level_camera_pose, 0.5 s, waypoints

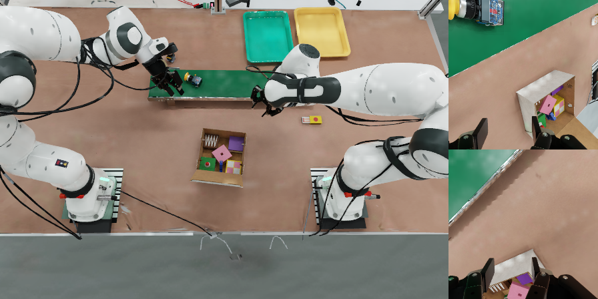R 156 953 501, -29 96 -6, 75 19 -63, 51. L -184 934 567, 47 80 -38, 77 -58 -26, 58. Camera 1124, 1 95 33, 100 -1 0
R539738375471596494575519437051 L454734392547580462577442474058

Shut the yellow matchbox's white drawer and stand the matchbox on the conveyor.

R556740383461592495562522425056 L455737399551577461563436456058
